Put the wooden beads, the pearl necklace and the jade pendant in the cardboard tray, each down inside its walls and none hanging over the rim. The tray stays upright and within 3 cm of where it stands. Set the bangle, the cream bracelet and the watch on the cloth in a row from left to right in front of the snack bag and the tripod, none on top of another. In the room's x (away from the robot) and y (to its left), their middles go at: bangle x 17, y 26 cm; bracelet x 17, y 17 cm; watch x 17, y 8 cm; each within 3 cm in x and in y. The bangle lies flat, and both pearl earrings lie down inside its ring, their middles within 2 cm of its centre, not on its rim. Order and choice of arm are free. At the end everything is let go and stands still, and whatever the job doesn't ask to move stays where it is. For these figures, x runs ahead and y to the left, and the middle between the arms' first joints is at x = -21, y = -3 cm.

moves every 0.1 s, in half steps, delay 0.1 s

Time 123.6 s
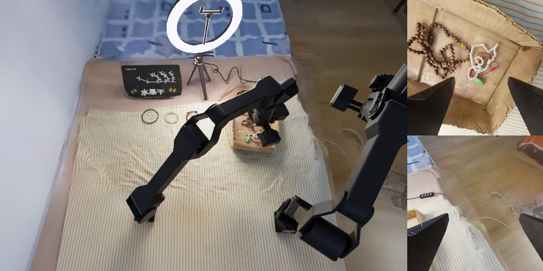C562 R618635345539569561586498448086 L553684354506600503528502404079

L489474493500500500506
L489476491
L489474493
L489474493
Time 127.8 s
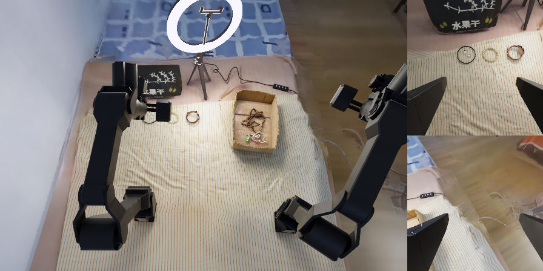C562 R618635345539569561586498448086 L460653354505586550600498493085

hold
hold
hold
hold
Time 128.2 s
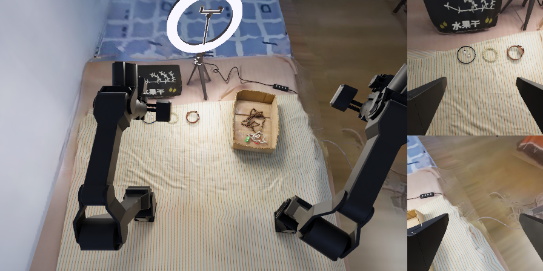C562 R618635345539569561586498448086 L460653354505586550600498493085

hold
hold
hold
hold
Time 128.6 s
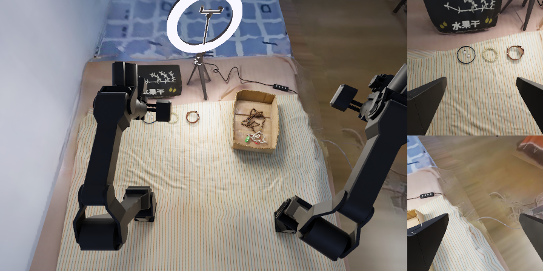C562 R618635345539569561586498448086 L460653354505586550600498493085

hold
hold
hold
hold
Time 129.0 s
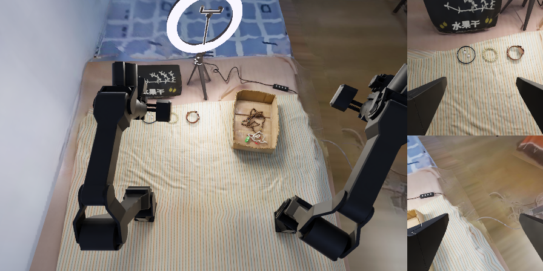C562 R618635345539569561586498448086 L460653354505586550600498493085

done
